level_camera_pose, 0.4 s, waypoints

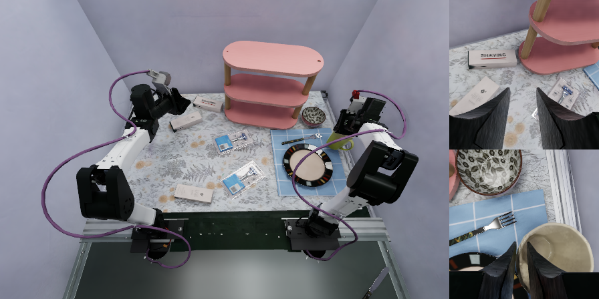R 491 723 537, 7 68 73, 99 7 -16, 12. L -170 581 577, 54 19 82, 84 -23 -49, 30. Camera 852, -2 86 51, 100 2 0
R623681384507568573599507484012 L458645394554519582584477451030

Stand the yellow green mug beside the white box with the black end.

R614661383500560580600494504000 L463643390562524575579482441029
